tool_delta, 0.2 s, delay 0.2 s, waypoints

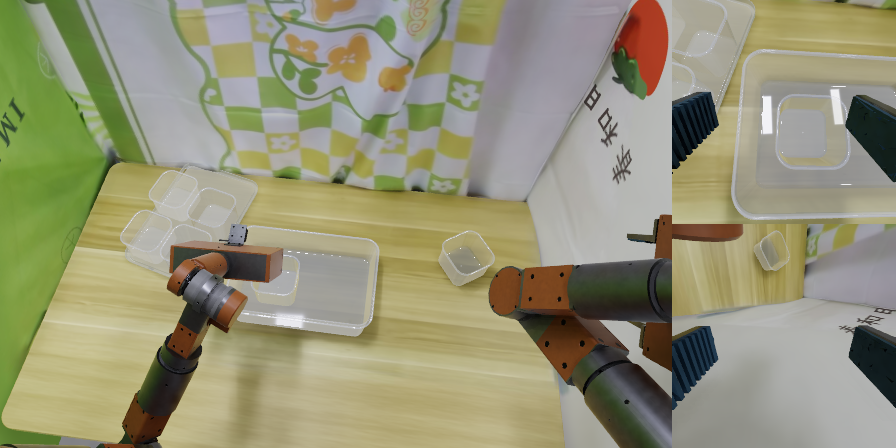R 373 575 275, 6 83 56, 9 -56 82, 88. L -158 822 444, 12 81 57, 99 -6 -13, 88. Camera 953, 0 85 52, 100 0 0

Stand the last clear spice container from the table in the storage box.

R500500500500500500500 L495483516502482503501
